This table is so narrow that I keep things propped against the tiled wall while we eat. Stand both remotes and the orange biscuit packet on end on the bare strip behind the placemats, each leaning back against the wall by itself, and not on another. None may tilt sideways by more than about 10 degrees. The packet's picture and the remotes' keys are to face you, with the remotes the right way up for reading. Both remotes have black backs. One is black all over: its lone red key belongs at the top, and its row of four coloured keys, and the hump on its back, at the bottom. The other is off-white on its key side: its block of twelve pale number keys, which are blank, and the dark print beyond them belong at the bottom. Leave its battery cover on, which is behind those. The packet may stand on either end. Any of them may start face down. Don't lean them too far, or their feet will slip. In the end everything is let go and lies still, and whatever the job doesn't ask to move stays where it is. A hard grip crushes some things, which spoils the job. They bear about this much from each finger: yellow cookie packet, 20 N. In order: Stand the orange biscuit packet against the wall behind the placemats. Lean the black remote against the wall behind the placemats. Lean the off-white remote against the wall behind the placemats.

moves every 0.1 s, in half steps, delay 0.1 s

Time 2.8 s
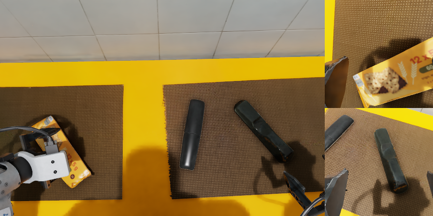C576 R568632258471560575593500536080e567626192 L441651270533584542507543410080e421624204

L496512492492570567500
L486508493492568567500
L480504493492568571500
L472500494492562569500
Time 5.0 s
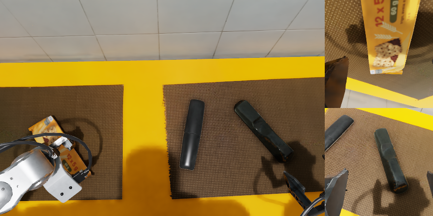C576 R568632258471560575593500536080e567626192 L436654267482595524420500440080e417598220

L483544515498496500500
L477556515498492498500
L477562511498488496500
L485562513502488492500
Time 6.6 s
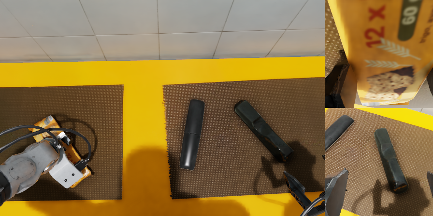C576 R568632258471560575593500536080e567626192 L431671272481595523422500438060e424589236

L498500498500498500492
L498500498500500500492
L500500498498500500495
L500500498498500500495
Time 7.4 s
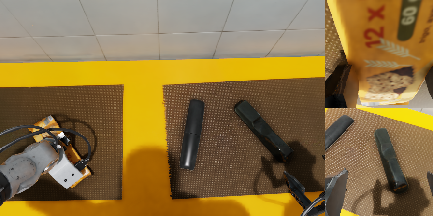C576 R568632258471560575593500536080e567626192 L430671272481595523422499438058e424589236

L500494500
L498486500
L497468512504490494500
L495456518505480488500
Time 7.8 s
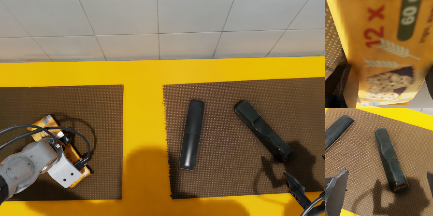C576 R568632258471560575593500536080e567626192 L430669273481595523422500437058e424589235

L489454543512458473500e484508473
L486458563518442461500e491510489
L483454587527430448500
L484446599533426442500
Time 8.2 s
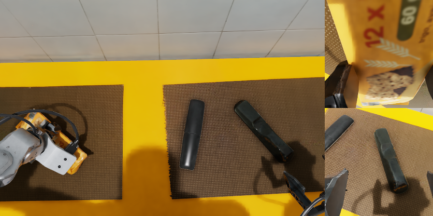C576 R568632258471560575593500536080e567626192 L427663279490596525443515419058e421590231

L482444599534424436500
L480444597536424434500
L476442598538426432500
L474438600540428429500
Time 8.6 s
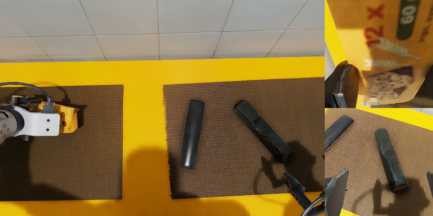C576 R568632258471560575593500536080e567626192 L422656293508591540494540409058e423591234

L472436600542428427500
L470432600546428427500
L469430592548426429500
L478434567537448454500
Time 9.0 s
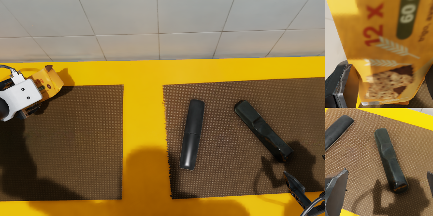C576 R568632258471560575593500536080e567626192 L418653306520577561549546426058e424596238

L491440547527474476500
L495466522514492493500e498508496
L493482510506496498500
L495480510506498500500
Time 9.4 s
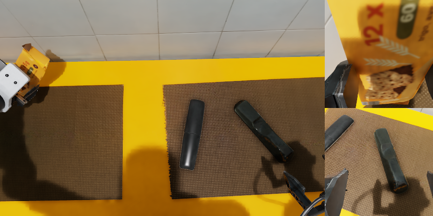C576 R568632258471560575593500536080e567626192 L417648312520566572566545440058e423600237

L495478510508496500500
L494490504
L496494502
L496498500
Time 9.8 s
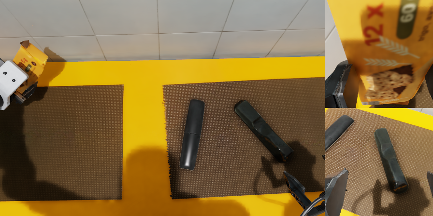C576 R568632258471560575593500536080e567626192 L417645314519564574567547442058e423600237

L496502498
L496502498
hold
hold
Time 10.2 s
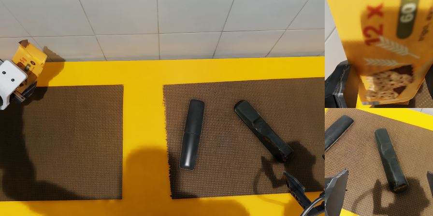C576 R568632258471560575593500536080e567626192 L417645314519564575567547443058e423600237

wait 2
L498498498e500500500
L496494498498500502500e500496498
L490486499498500504500e498490496
L486476497498498508500e496484492
L477470491499496512500e493480486
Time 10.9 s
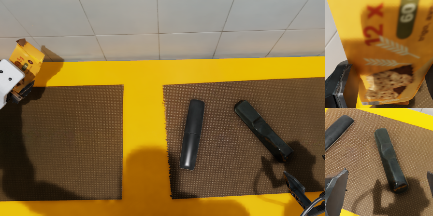C576 R568632258471560575593500536080e567626192 L415643314518564575567548443058e423599236

L471470486497494514500e493478482
L471466484497492514500e493478480
L465464478497490514500e491476477
L458464472495488514500e490478471
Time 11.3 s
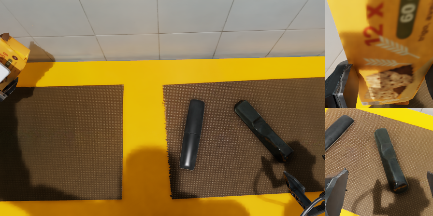C576 R568632258471560575593500536080e567626192 L409634312509564576566554447058e421595233

L456466467495486514500e490482469
L454470461495484514500e490486463
L453474455495482512500e488492459
L457478452497480510500e489500459
